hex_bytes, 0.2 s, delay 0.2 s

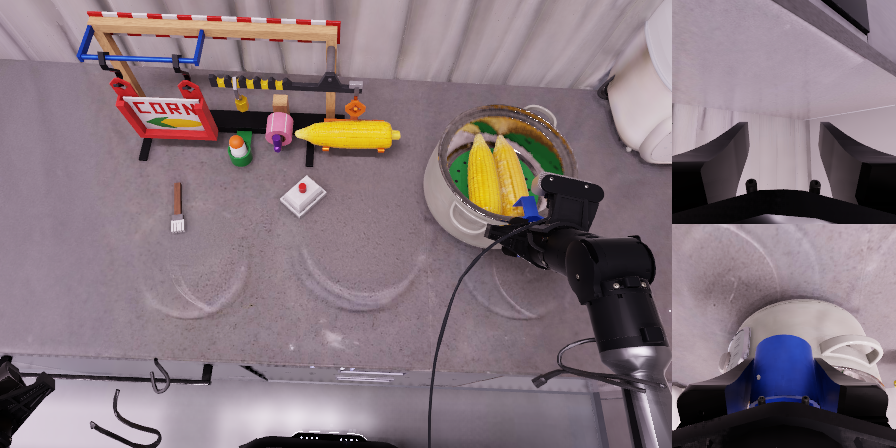R 306 606 246, 9 87 48, -97 -3 24, 51. L -436 601 32, -51 58 64, -79 -1 -62, 52. Camera 772, 2 91 40, 100 -2 0

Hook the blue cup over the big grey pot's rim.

8008008008087FE7F9E21800800800800800800642
